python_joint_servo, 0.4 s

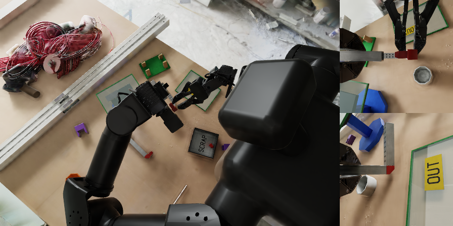R joints 23 -35 22 -142 -145 -31 -48, 295 -62 80, 39 61 -69, -91 15 -38, 18. L joints -58 37 -66 -119 -42 -31 -74, 367 -36 180, 27 -40 -88, 30 90 -31, 18. Camera 137 185 964, 17 -22 -96, -79 -62 0
right.servo_j([0.405, -0.613, 0.383, -2.477, -2.523, -0.535, -0.843])
right.gripper.move(0.018)
left.servo_j([-1.014, 0.647, -1.155, -2.081, -0.740, -0.545, -1.291])
left.gripper.move(0.018)

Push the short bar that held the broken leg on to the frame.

right.servo_j([0.397, -0.590, 0.380, -2.457, -2.532, -0.542, -0.829])
right.gripper.move(0.000)
left.servo_j([-0.999, 0.656, -1.156, -2.101, -0.750, -0.533, -1.294])
left.gripper.move(0.000)
